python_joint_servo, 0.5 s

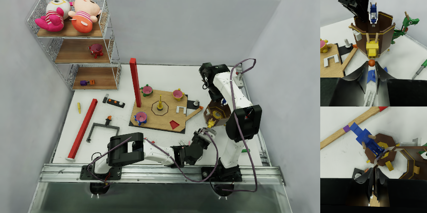R joints 14 109 102 -85 38 94, 356 -298 170, 12 -62 -78, -98 -18 -1, 4. L joints -86 119 70 48 -50 0, 177 -214 163, 82 -57 -1, -57 -82 -2, 15. Camera -160 31 953, 51 -2 -86, 1 -100 3
right.servo_j([0.237, 1.906, 1.772, -1.489, 0.669, 1.646])
right.gripper.move(0.004)
left.servo_j([-1.493, 2.082, 1.216, 0.832, -0.880, -0.008])
left.gripper.move(0.015)

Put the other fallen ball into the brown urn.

right.gripper.move(0.000)
left.servo_j([-1.486, 2.090, 1.225, 0.829, -0.867, -0.015])
left.gripper.move(0.000)
